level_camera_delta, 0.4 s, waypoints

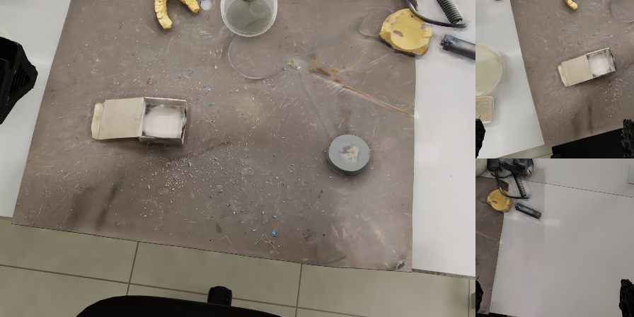R 354 408 282, -2 88 48, 100 1 1, 94. L -237 489 276, 22 87 44, 92 -4 -39, 94. Camera 715, -2 94 35, 100 2 0

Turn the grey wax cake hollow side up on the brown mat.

L639567499514558486500
